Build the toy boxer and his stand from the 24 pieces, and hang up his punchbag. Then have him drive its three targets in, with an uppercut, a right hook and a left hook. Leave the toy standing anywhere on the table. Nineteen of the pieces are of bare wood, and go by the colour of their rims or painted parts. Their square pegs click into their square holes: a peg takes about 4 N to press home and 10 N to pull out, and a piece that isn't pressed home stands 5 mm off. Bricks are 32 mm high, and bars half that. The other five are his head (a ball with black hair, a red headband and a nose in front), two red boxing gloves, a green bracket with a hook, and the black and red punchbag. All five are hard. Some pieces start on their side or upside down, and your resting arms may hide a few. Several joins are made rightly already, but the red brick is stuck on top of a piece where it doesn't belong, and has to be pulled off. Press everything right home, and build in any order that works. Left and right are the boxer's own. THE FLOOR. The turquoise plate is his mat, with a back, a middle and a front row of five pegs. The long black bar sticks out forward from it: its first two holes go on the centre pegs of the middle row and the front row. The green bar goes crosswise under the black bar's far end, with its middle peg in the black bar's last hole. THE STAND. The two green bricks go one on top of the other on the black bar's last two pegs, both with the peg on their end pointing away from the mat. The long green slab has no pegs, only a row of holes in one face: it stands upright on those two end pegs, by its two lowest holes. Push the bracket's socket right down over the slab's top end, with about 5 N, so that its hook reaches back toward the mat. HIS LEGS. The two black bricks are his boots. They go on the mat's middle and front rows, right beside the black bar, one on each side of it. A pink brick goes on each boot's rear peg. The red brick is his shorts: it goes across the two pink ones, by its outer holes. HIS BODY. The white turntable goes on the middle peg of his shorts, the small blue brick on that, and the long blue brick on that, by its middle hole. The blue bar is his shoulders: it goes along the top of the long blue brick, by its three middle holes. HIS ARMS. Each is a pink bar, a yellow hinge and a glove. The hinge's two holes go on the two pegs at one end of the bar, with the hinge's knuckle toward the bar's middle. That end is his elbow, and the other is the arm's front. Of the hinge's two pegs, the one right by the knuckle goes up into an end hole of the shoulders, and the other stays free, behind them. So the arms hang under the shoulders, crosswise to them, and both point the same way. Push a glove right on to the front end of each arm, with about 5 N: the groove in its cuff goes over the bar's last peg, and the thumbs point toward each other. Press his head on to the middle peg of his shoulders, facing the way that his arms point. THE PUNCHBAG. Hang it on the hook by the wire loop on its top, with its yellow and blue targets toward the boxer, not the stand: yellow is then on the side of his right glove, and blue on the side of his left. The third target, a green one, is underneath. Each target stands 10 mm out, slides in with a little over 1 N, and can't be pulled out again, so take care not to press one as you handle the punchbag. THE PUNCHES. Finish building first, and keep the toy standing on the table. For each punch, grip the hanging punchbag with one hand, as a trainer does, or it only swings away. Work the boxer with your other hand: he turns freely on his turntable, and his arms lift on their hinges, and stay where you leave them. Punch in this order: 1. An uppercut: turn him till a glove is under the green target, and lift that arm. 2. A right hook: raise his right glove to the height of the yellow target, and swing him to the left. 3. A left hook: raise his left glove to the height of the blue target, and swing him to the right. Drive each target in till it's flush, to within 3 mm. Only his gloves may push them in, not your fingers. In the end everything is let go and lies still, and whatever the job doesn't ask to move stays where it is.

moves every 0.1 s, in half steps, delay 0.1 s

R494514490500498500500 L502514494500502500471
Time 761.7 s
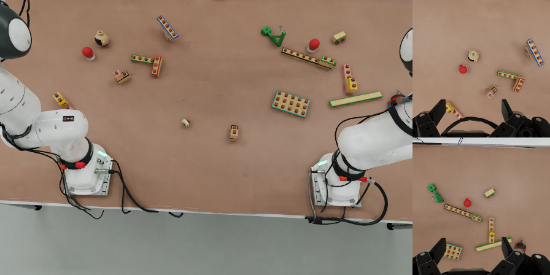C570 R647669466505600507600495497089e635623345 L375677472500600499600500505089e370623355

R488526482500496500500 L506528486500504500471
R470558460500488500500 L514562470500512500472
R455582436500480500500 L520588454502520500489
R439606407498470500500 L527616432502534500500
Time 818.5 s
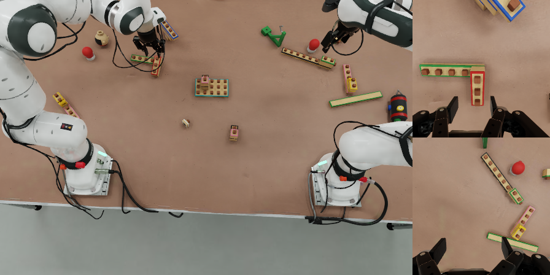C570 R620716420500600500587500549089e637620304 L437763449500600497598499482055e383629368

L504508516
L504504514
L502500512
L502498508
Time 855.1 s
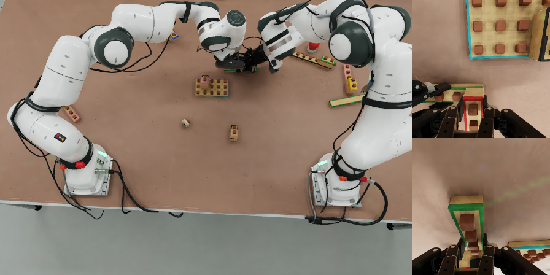C570 R536786448433574501495497400031e608648377 L524780449499599516400498505032e420675391

R516568472494496490490 L498480498500500494490
R516568472494496490490 L500478498
R516568472494496490490 L500478498502500498490
R516568472494496490490 L500478498
R516568472494496490490 L500478498
R516568472494496490490 L500478498
R516568472494496490490 L500478498
R516568472494496490490 L500478498
R516568472494496490490 L500478498
R516568472494496490490 L500478498
R516568472494496490490 L500478498
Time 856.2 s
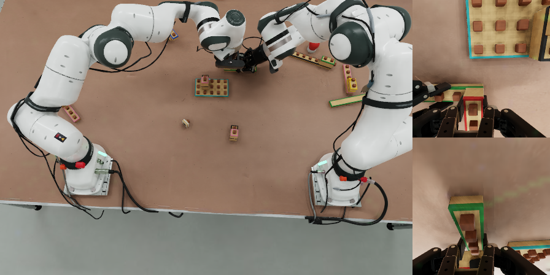C570 R536786448433574501495497400031e608648377 L524780449500599516400499505032e420675391

R516568472494496490490 L500480498
R516568472494496490490e490530520 L498488496
R514568470494494492490 L494516488
R514568470494494492490 L488544482494498504490
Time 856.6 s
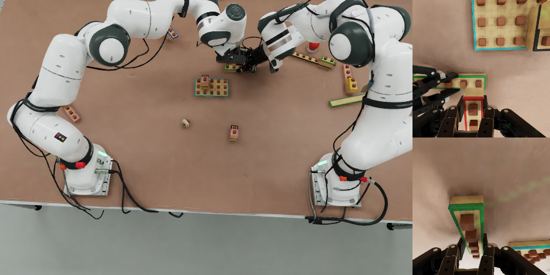C570 R537786448433574501494497400032e608648377 L525771451502598519400501506032e419671390

R514568470494494492490 L488552484494496504490
R514568470494494492490 L492542494494496502490
R514568470494494492490 L500524502
R514568470494494492490 L504506508
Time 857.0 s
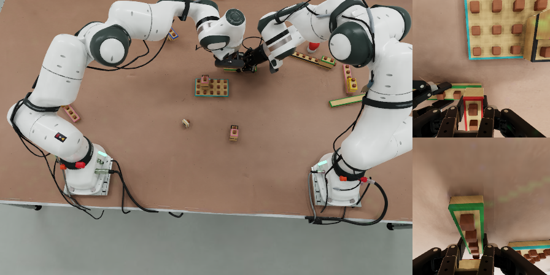C570 R537786448433574501494497400032e608648377 L523776447500599517400499506032e419672390

R514568470494494492490 L506498510
R514568470494494492490 L508498508
R514568470494494492490 L508498506
R514568470494494492490 L510498504
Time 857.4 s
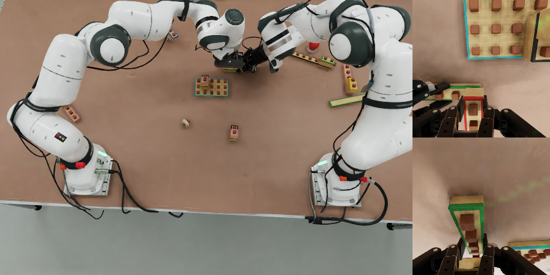C570 R537786448433574501494497400032e608648377 L522777448500599516400499505032e419672391

R514568470494494492490 L508498502
R514568470494494492490 L508498500
R514568470494494492490 L508498498
R514568470494494492490 L506498498
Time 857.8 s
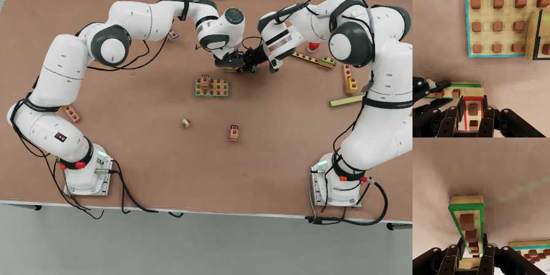C570 R537786448433574501494497400032e608648377 L523777449500599516400499504032e419673391

R514568470494494492490 L504498498
R514568470494494492490
R514568470494494492490
R514568470494494492490
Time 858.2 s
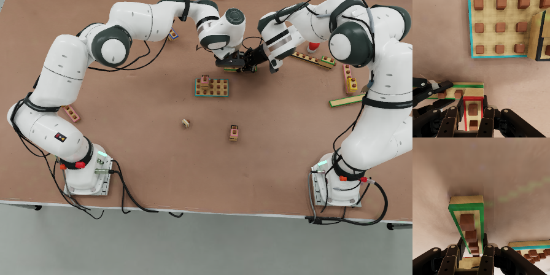C570 R537786448433574501494497400032e608648377 L524777448501599516400500504032e420673391

R514568470494494492490
R512548474496496494490 L498490502
R508530480496498496490 L498480500
R506516484498498498490 L496472500
R502502488 L494468498
R502498488498500500490 L490466498
R502494488 L486464498
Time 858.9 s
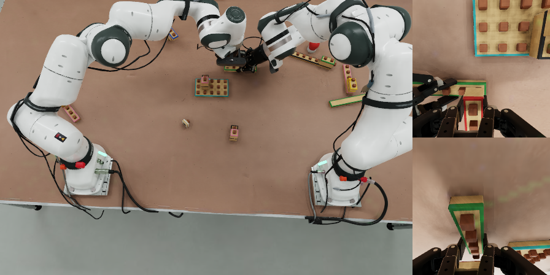C570 R537786448433574501494497400032e608648377 L525775449502599517400501504032e420673390

R502494488498500500524 L486464498
R502494488498500500524 L484466496
R502494488498500500524 L484474496
R502494490500500500517 L484482496
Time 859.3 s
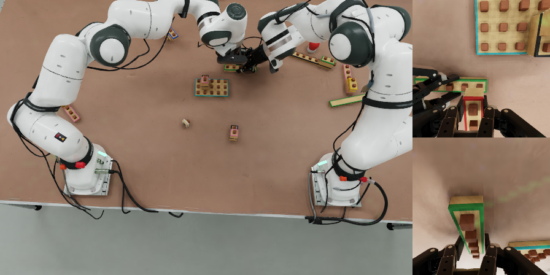C570 R537786448433574501494496400044e608648377 L526771449502599517400501504032e419672390

R502494492 L482488496
R502492494 L482490496
R502490498 L482490496
R504490498 L482490496
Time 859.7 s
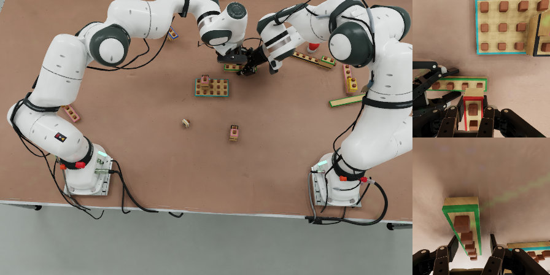C570 R536787447434575501494496400055e608648377 L526771449502599517400501504032e419671390

R504490498 L484490496
R504490500 L486492498
R502490498 L490496496
R500492498 L492500494
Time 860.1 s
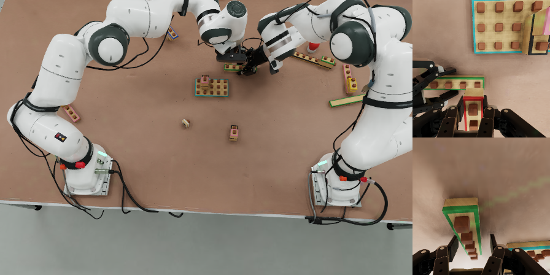C570 R537787447433575501494496400055e609648377 L525769449501599516400500505032e419671390

R498494498 L496502494
L498502496
hold
hold
